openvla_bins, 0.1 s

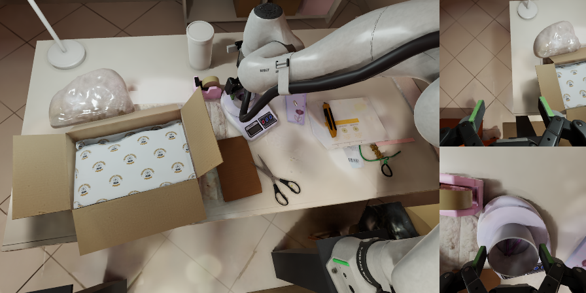R 87 -190 890, -8 38 92, 93 -31 21, 90. L -617 -5 381, -15 -11 98, 98 -12 14, 91. Camera 809, 8 -39 -92

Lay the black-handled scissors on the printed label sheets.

129 125 120 128 128 128 255 128 128 128 128 128 128 255
